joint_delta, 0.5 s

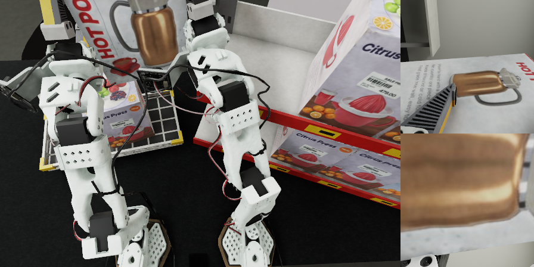R joints -24 12 -58 39 6, 297 8 366, 91 39 12, -14 0 99, 76. L joints -12 -20 -22 37 0, 262 147 362, 99 12 9, -9 -5 99, 73. Camera -3 -10 563, 42 -1 -91, -1 -100 0

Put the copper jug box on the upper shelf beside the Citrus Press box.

R541259816394518501 L599491513467501501
